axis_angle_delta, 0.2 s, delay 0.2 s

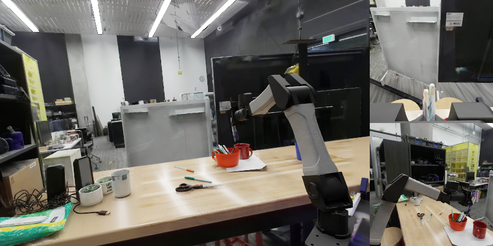R 509 -327 213, 83 -53 -17, -54 -84 0, 16. Camera -109 558 359, 76 -64 -11, -65 -76 -8

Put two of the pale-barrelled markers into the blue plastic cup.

position: -3.1 -5.1 0.1; rotation: -0.30 -0.37 -0.88 6.4; gripper: 1.1
